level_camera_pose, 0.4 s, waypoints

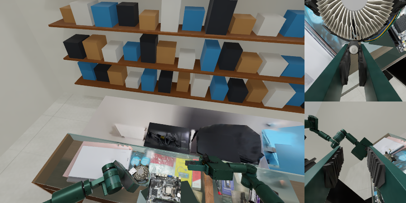R 175 677 286, -100 -9 1, -5 66 75, 35. L -110 870 285, 20 96 17, 70 -2 -71, 12. Base. Camera 948, 0 69 73, 100 0 0
R544669322400491501495566575035 L472718321520596517570498429012 B500500500

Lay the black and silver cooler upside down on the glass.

R546670322400491501495566575035 L472721322519597517570499429000
